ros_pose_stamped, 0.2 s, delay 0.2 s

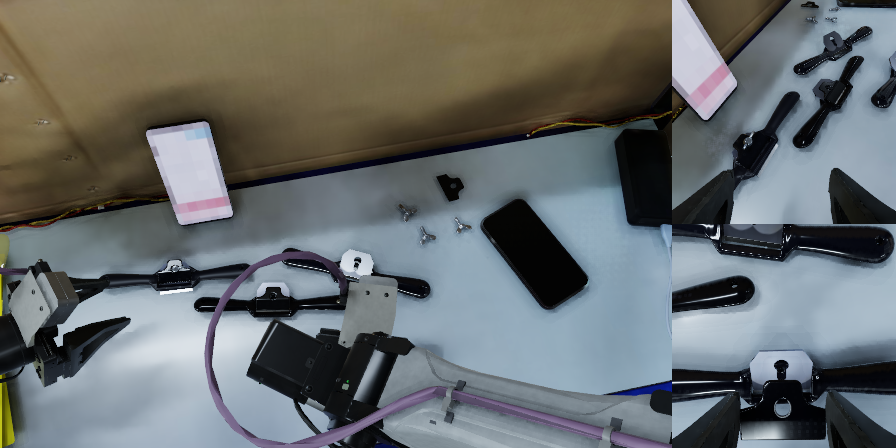R 246 -8 62, 41 -15 -90, -31 -95 1, 43. L 344 272 110, 35 -83 -44, -92 -40 1, 49. Camera 112 50 739, 41 -8 -91, -19 -98 0
right_pose: {position: {x: 0.2461, y: -0.0077, z: 0.0621}, orientation: {x: 0.963, y: -0.152, z: 0.217, w: 0.041}}
right_gripper: {position: 0.0434}
left_pose: {position: {x: 0.3444, y: 0.2720, z: 0.1103}, orientation: {x: 0.709, y: -0.464, z: 0.443, w: 0.294}}
left_gripper: {position: 0.0494}

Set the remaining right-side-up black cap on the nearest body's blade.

right_pose: {position: {x: 0.2458, y: -0.0084, z: 0.0446}, orientation: {x: 0.971, y: -0.143, z: 0.188, w: 0.034}}
right_gripper: {position: 0.0389}
left_pose: {position: {x: 0.3444, y: 0.2720, z: 0.1103}, orientation: {x: 0.709, y: -0.463, z: 0.442, w: 0.295}}
